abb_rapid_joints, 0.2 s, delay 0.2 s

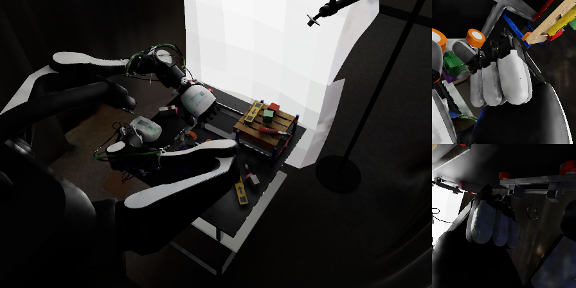R joints -28 -114 53 -97 -83 63, 301 186 42, 2 80 -60, -100 2 0, 86, tips 32 126 72, 34 14 80, 23 74 6, 39 72 -7, 54 70 -19. L joints 17 -87 107 107 -69 -11, 463 45 59, -50 2 -87, -5 -100 0, 13, tips 36 -93 72, 35 -53 74, 19 -74 13, 34 -73 -1, 49 -73 -14. Camera -164 -429 899, 55 34 -77, 53 -85 0
T_ROB_R: MoveAbsJ [-27.8,-113.7,52.8,-96.5,-82.8,63.2], vmax, fine, tool0;
T_ROB_R: g_MoveTo 86.2;
T_ROB_R: Set_thumb [31.9,126.5,72.0];
T_ROB_R: Set_index [34.1,14.3,79.7];
T_ROB_R: Set_middle [23.1,74.3,5.8];
T_ROB_R: Set_ring [38.7,72.4,-6.9];
T_ROB_R: Set_little [54.2,70.5,-19.4];
T_ROB_L: MoveAbsJ [16.5,-87.2,107.5,106.5,-68.9,-11.1], vmax, fine, tool0;
T_ROB_L: g_MoveTo 13.2;
T_ROB_L: Set_thumb [36.4,-93.0,71.6];
T_ROB_L: Set_index [35.4,-53.4,74.1];
T_ROB_L: Set_middle [19.3,-73.6,13.4];
T_ROB_L: Set_ring [34.0,-73.2,-0.6];
T_ROB_L: Set_little [48.6,-72.9,-14.3];

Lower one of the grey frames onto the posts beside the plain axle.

T_ROB_R: MoveAbsJ [-28.6,-116.0,55.6,-97.2,-82.1,63.8], vmax, fine, tool0;
T_ROB_R: g_MoveTo 84.3;
T_ROB_R: Set_thumb [32.0,126.2,72.0];
T_ROB_R: Set_index [34.2,14.6,79.7];
T_ROB_L: MoveAbsJ [16.0,-86.8,107.5,106.7,-67.4,-10.6], vmax, fine, tool0;
T_ROB_L: g_MoveTo 10.8;
T_ROB_L: Set_thumb [36.4,-93.7,71.9];
T_ROB_L: Set_index [35.4,-52.7,74.4];
T_ROB_L: Set_little [48.5,-72.9,-14.4];
